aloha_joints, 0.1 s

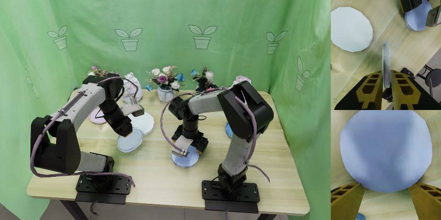R joints 40 90 46 -48 2 -114, 181 -85 14, 0 -3 -100, 45 89 -3, 81. L joints -10 61 51 -75 16 40, 154 159 129, 3 -28 -96, -76 -63 16, 12. Camera -392 -39 823, 69 6 -72, 7 -100 -2
[-0.169, 1.072, 0.888, -1.317, 0.278, 0.691, 0.13, 0.691, 1.566, 0.798, -0.830, 0.032, -1.983, 0.86]

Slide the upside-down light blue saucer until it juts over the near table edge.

[0.097, 1.286, 1.008, -1.458, 0.440, 0.991, 0.00, 0.856, 1.503, 0.746, -0.838, 0.010, -1.919, 0.85]
